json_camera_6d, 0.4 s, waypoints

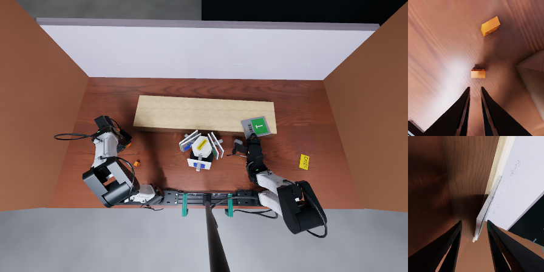R 268 10 872, 22 -69 69, -11 -72 -69, 44. L -426 40 854, -21 18 96, 59 -76 27, 17. Camera 896, 1 -34 -94
{"right": {"position": [0.268, 0.010, 0.872], "rotation": [-0.970, -0.076, 0.231, -0.107, -0.719, -0.687], "gripper": 0.044}, "left": {"position": [-0.426, 0.040, 0.854], "rotation": [-0.780, -0.624, -0.050, 0.590, -0.759, 0.275], "gripper": 0.017}}

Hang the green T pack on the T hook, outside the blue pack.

{"right": {"position": [0.262, -0.017, 0.856], "rotation": [-0.972, -0.120, 0.203, -0.073, -0.666, -0.742], "gripper": 0.044}, "left": {"position": [-0.425, 0.040, 0.853], "rotation": [-0.779, -0.625, -0.050, 0.591, -0.759, 0.273], "gripper": 0.016}}
